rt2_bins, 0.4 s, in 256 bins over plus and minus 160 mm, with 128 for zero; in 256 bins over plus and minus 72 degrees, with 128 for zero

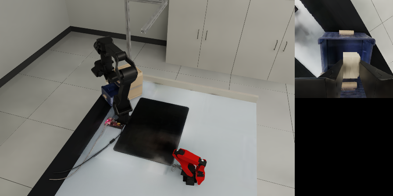R 128 136 150, 5 5 -100, 57 82 7, 17. Camera -892 -420 986, 73 23 -64, 31 -95 0

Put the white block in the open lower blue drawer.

0 138 125 101 122 133 123 224
